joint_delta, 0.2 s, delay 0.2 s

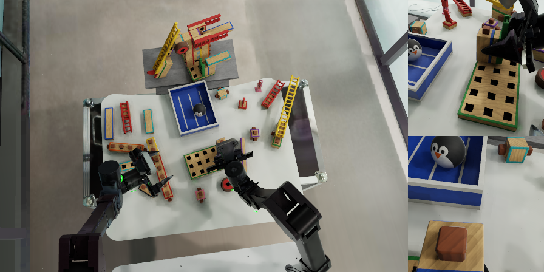R joints 31 124 48 49 18 11, 442 -84 51, 87 17 -46, 20 -98 0, 31. L joints -4 106 45 24 56 32, 387 129 133, 38 -86 -34, -91 -40 1, 93. Camera 150 25 1200, 29 -4 -96, -13 -99 0

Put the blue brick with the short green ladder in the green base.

R500501500503500500484
